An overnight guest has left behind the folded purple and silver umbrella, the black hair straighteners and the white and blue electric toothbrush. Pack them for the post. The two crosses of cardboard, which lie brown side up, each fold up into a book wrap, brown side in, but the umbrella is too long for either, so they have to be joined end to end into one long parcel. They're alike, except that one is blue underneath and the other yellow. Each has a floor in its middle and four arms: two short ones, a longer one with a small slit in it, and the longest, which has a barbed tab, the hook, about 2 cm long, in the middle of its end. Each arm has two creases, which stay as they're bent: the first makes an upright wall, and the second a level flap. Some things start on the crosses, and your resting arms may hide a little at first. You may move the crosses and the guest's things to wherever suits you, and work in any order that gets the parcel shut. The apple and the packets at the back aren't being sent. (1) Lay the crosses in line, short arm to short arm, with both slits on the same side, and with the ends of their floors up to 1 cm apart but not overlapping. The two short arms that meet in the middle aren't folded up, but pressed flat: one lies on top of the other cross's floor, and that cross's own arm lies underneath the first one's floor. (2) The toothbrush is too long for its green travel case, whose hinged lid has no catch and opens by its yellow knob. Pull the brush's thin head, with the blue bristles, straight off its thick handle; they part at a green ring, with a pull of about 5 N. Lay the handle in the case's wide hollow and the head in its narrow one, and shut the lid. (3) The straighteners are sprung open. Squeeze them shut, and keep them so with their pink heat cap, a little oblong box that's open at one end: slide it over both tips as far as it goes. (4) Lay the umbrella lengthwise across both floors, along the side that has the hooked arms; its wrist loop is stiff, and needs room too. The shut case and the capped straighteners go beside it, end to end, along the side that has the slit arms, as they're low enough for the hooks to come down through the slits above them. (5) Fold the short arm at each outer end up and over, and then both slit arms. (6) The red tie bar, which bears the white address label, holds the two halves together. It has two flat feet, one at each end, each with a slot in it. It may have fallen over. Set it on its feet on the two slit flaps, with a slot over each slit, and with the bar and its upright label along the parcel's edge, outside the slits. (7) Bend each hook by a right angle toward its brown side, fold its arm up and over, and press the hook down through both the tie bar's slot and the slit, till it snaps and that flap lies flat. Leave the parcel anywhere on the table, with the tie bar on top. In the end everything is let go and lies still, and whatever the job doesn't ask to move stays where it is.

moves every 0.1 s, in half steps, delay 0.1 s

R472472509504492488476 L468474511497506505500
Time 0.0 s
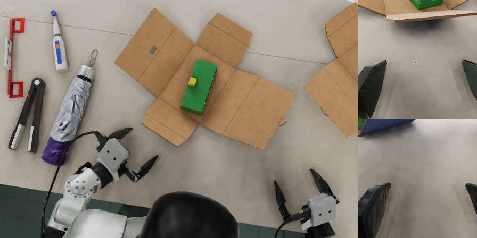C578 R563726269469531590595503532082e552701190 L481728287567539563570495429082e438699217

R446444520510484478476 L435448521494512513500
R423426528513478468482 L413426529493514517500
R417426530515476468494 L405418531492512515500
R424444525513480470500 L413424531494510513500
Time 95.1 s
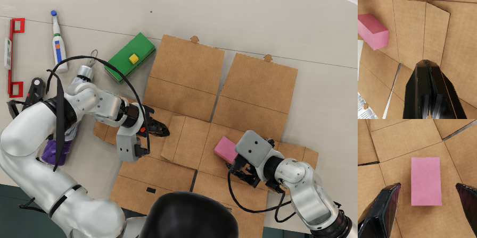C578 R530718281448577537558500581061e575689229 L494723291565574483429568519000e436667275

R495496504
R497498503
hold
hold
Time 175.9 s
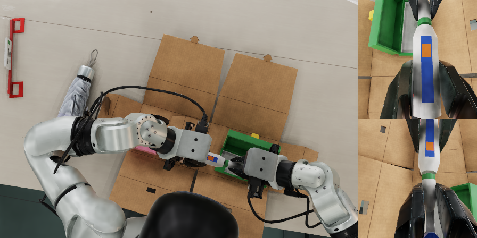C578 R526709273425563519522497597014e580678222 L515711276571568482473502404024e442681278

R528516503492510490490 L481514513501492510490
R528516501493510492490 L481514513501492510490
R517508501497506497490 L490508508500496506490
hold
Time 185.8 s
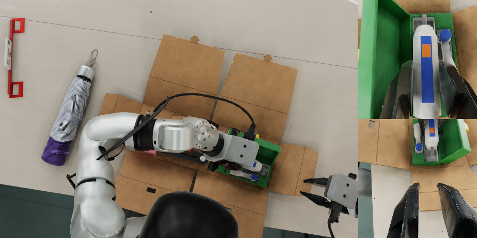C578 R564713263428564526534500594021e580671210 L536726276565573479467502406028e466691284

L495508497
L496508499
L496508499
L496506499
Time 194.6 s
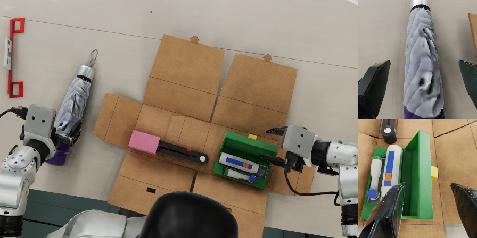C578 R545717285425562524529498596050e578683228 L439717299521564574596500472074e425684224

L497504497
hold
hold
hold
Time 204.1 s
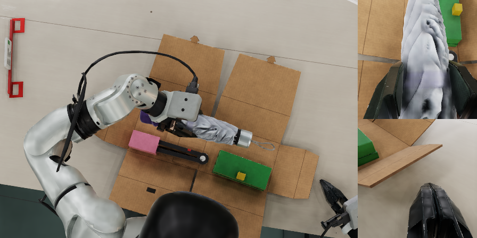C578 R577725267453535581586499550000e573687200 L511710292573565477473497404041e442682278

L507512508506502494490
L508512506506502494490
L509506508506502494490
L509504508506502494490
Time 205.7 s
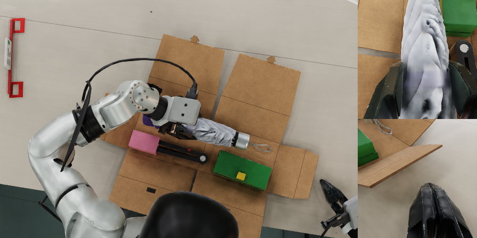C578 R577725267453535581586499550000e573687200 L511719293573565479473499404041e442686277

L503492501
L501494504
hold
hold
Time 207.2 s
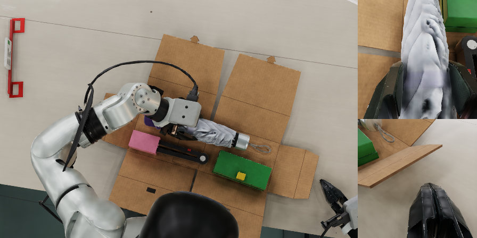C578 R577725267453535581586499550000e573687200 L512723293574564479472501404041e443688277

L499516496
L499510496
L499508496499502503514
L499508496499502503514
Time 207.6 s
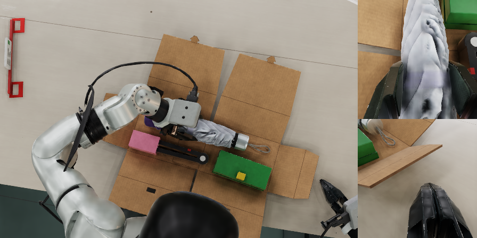C578 R577725267453535581586499550000e573687200 L512725293574565479472501404041e443689276

L499506496499502503512
L499508496
L497506497
L497506499
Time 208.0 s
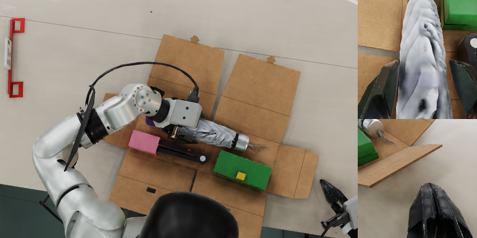C578 R577725267453535581586499550000e573687200 L512725293574564479471501404054e444689276

L497504499
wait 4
L486474502
R500498500 L473446507
L477446508
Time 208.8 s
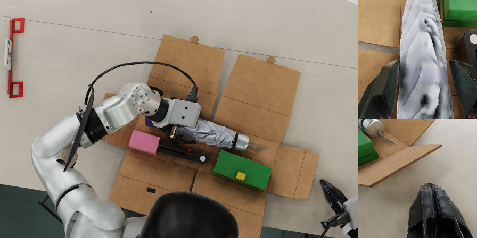C578 R577725267453535581586499550000e573687200 L510724293572566478471500404054e443688276

L481446506502496493485
L478452505501492491485
L481462506502492493462
L496476501500496494469
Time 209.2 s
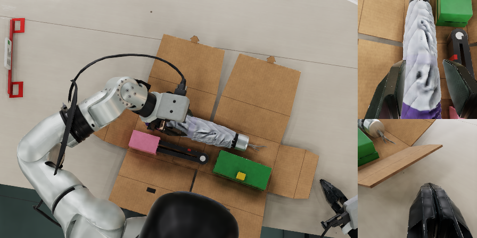C578 R577725267453535581586499551000e573686200 L505716294573565480474501404034e439683275

L504488501501500496482
L501494502
L501496504
L501496504
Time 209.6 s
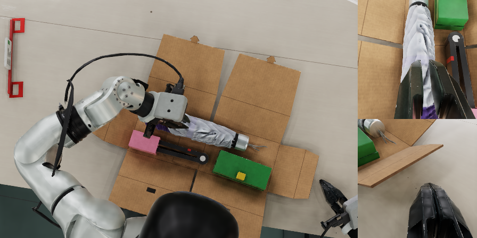C578 R577725267453535581586499551000e573686200 L505715294574564480474501403009e438682275

L499496504
L491488503501494497491
L478482505501490496491
L456482506501480491500
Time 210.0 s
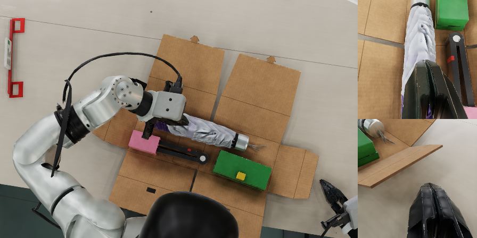C578 R577725267453535581586499551000e573686200 L504714295575564482476501403001e436681273

L442484509502476487500
L430486512504470482500
L434480518508470479500
L449478519508474480500
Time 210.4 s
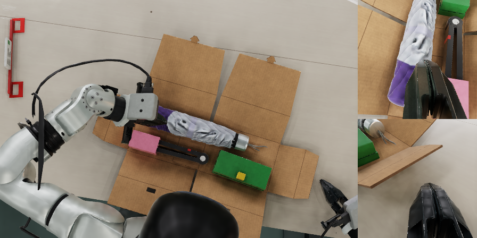C578 R577725267453535581586499551000e573686200 L492714295579561494492500400000e429676265

L449474523510474480500
L440478522510470478500
L444482523509474482500
L447472530514474479500
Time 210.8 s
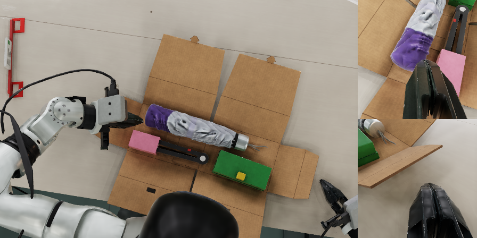C578 R577725267453535581586499551000e573686200 L480715296583554508510500401000e425667257

L439474531512470479500
L436484523508472485500
L437482525510472484500
L427490522508470485500
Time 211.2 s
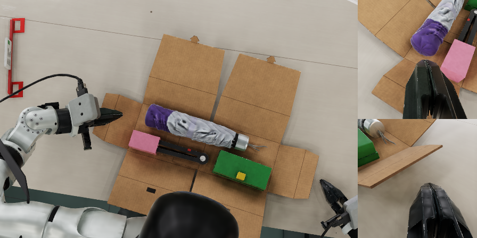C578 R577725267453535581586499551000e573686200 L469712300586545525527502404000e423666252

L433500514503472489500
L440518509501476491500
L447530507499480492500
L454534502496482495500
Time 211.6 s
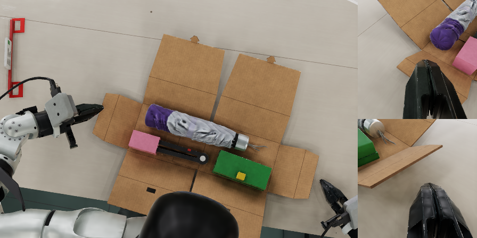C578 R577725267453535581586499551000e573686200 L459711303584536540541504409000e422671247

L466544494493488498500
L477544493494492500500
L481546494494494500500
L482544489492496503500
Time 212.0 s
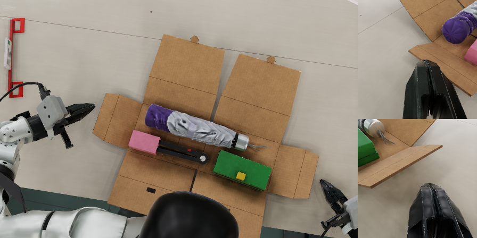C578 R577725267453535581586499551000e573686200 L455716304582532546548503412000e422677246

L484538490494498502500
L486532490495498504500
L489530491495498504500
L491528490494498502500
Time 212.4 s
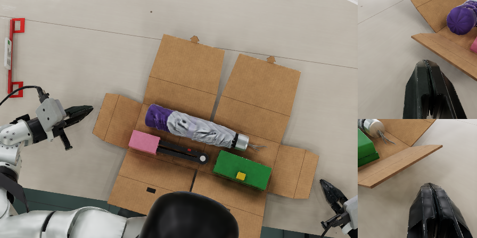C578 R577725267453535581586499551000e573686200 L453720304582533548550502413000e423682246

L491528492
L491524490
L492518490495500504500
L494514489
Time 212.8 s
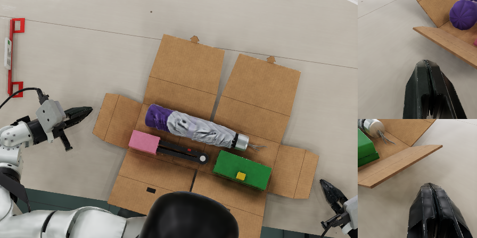C578 R577725267453535581586499551000e573686200 L452723304581532548551502414000e424684246

L497512491
L497510491
L497510491
L497508492
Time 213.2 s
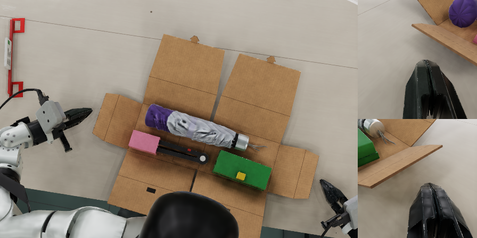C578 R577725267453535581586499551000e573686200 L452724304581533548551501414000e424684246

L499504496
hold
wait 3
R479498507 L520498496
R458496512 L541496489
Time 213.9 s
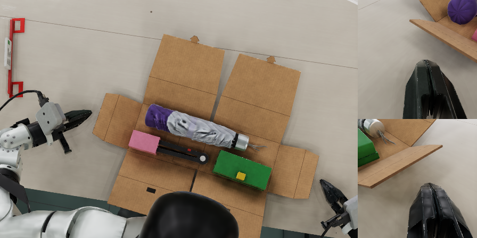C578 R577724267453535581586499550000e573686200 L452724303581534548551501414000e423683245

R450484514 L548482486499504498500
R456472513 L544468492501506497500
R464462512500486500500 L539454496503516497500
R465454514503474501500 L539446496503526495500
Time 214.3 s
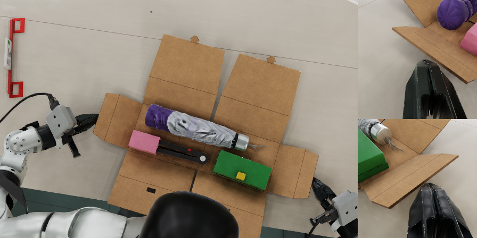C578 R570722268453536580586499551000e574682198 L458722300582536545548500412000e422679245

R465452516503472503500 L542446494503524495500
R462454513503474501500 L544448492501518496500
R454458515503484501500 L551454489503510495500
R449460517503492501500 L554456493504504494500
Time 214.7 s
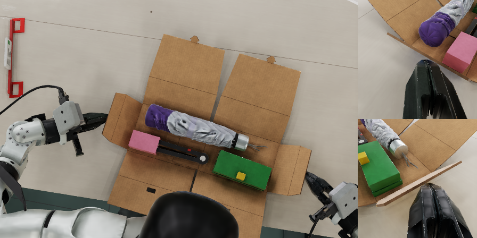C578 R564715270441536572577499563000e576677200 L464715298587537533536499407000e422672247

R445468518 L559462493504500494500
R442474521 L561468493504500494500
R444492521 L559486493505500496500
R449508517 L552504491
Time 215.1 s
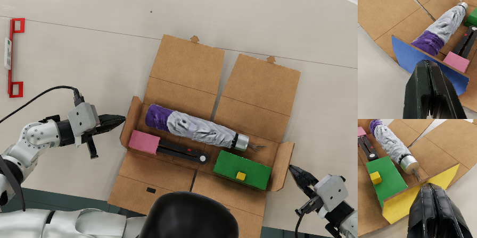C578 R556710273440535572576500565000e576673200 L473710296588535533535499406000e422668247

R463516510 L535512491
R472524503 L522522489
R479528501 L516526491
R481530500 L513530489
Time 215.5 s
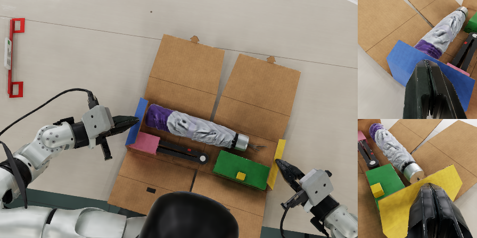C578 R550711276440533573577499564000e576676201 L480712296588534534535502406000e422669249

R485528499 L507528489
R491520499 L503522491
R495514497 L499516492
R497498497 L500498494
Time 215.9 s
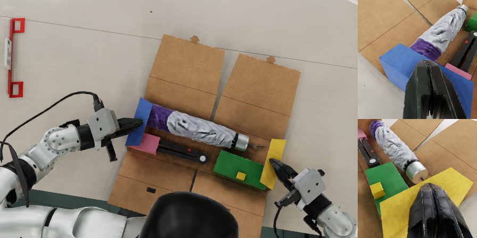C578 R548714276440533572577499564000e576679201 L481714296588533534535502407000e422671249

R499482496 L498480494
R497482497 L501480497
R497484503e498500494 L506478504
R497492505e496510495 L507482508504500494500
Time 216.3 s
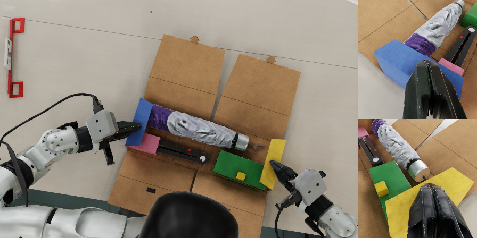C578 R548713275439536571576500565000e576677201 L481714294587537532535500406000e422668250

R499496503 L504490505
L503494503
R496498499 L501496502
hold
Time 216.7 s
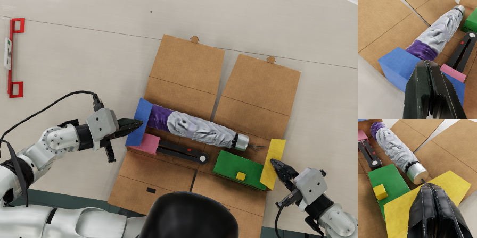C578 R548712276440535572577500564000e576677201 L481712295588535533535501406000e422668250

hold
hold
hold
R499500471500498500500 L486500477501498497500
R497500440500496500500 L474500454
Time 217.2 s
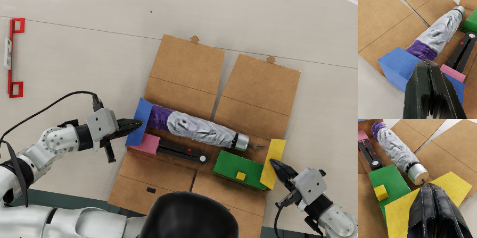C578 R548712275440535572576500565000e576677200 L481712294588535533535500406000e422668249

R494496424502492499500 L470494440505502496500
R493486427506490498500 L474484441511506494500
R493486427506490498500 L471488438509506495500
R495488428505490496500 L470494434505506496500
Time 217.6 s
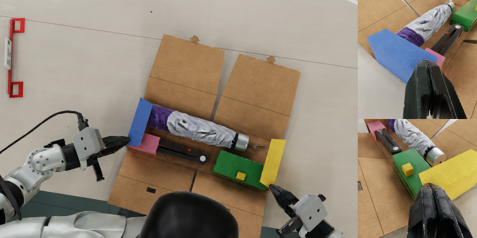C578 R547714261438537569575502567000e573670193 L474713284588533535538499407000e421667239

R494500432507490496500 L473502437503506497500
R498516431505490496500 L472510440
R498528431501492497500 L473516444502504499500
R496544430497494499500e470532466 L475532445
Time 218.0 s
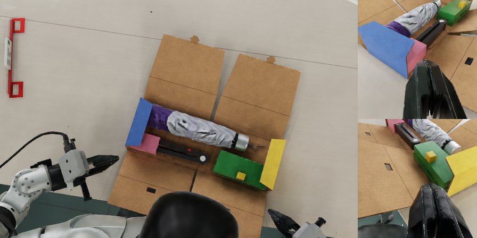C578 R546714249435536566571498571000e569668188 L469713275589529535536501407000e422668230

R494554432496494499500e468542468 L479542450497502499500
R494558439496496499500 L481546454
R494546451494496500500 L485536461
R494528468494498502500 L489534466
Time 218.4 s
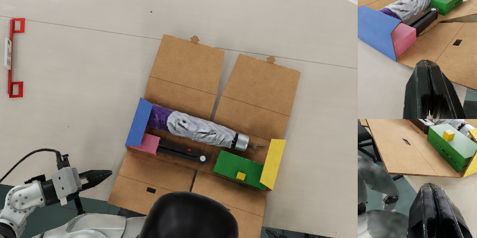C578 R546722240433537565569497573000e565674183 L465718268589528535536502407000e423673225

R494514483494498502500 L490534470496502499500
R496506489 L490534470
R497506491 L491532472
R497504491 L493526473
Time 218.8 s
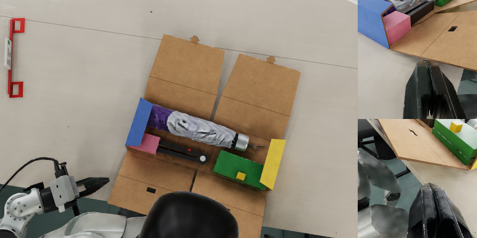C578 R546723238433538564568497573000e564675182 L463723265589527535536502407000e424677223

R497506492 L496522476
R496504495 L497520478
R499502496 L498518480
L496518480
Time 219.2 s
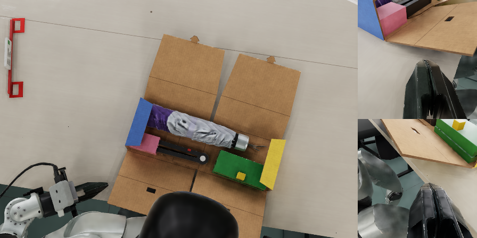C578 R546724237432538563568499574000e564675182 L462726263590527535536502407000e425680222

L498516480
L499512484
L500506487
L501504489
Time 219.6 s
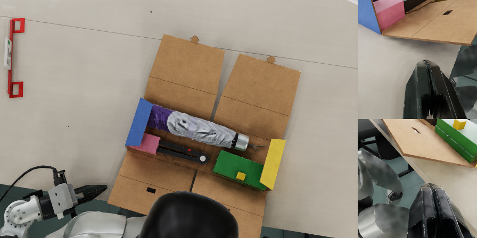C578 R545724237432538563568499574000e564675182 L461728262589528535536502407000e426682221

L503504489
L501504489
L501504491
L500502494
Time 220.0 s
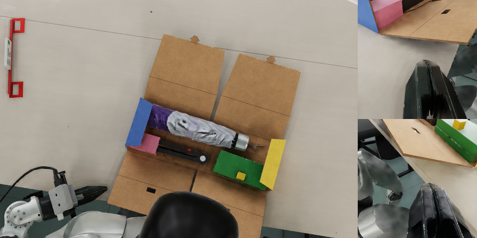C578 R545724237432538563568499573000e564675182 L462728261590528534536501407000e426682221

L501502496
hold
hold
hold
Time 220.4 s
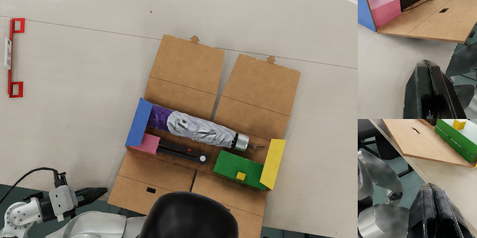C578 R545724237432538563568499573000e564675182 L462728260590528534535500406000e426681221

hold
R477502508 L522500495502508499500
R455504517 L545502489502518499500
R445504518 L553502489502520499500
R450504514 L549502490500518500500
R470486512 L531486498500512500500
